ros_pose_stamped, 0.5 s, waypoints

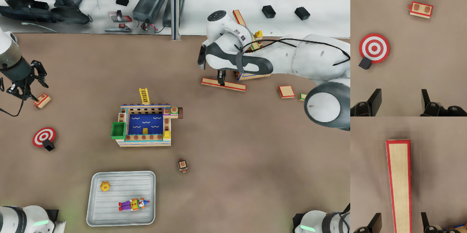R 657 -231 48, -6 -26 -96, 98 -19 -1, 57. L 439 496 241, -1 -1 -100, 94 -33 0, 58. Camera 11 -1 904, 45 0 -89, 2 -100 1
right_pose: {position: {x: 0.6574, y: -0.2310, z: 0.0482}, orientation: {x: 0.763, y: 0.632, z: -0.105, w: 0.080}}
right_gripper: {position: 0.0572}
left_pose: {position: {x: 0.4395, y: 0.4957, z: 0.2412}, orientation: {x: 0.817, y: 0.577, z: -0.006, w: 0.001}}
left_gripper: {position: 0.0579}

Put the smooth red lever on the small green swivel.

right_pose: {position: {x: 0.6559, y: -0.2382, z: 0.0201}, orientation: {x: 0.765, y: 0.630, z: -0.104, w: 0.082}}
right_gripper: {position: 0.0579}
left_pose: {position: {x: 0.4396, y: 0.4958, z: 0.2413}, orientation: {x: 0.817, y: 0.577, z: -0.006, w: 0.001}}
left_gripper: {position: 0.0577}
